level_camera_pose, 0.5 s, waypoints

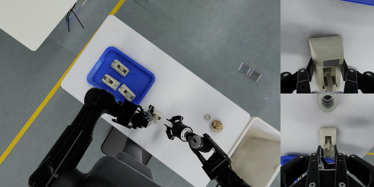R 158 878 -139, -38 91 18, -44 0 -90, 29. L 67 970 -99, 32 95 3, 43 -17 88, 50. Camera 1003, 0 100 3, 100 0 0
R540719215462591518456500410029 L517742225532595503543483588050

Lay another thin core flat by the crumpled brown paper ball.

R527730221462591519455500411029 L517742225532595503544483588009
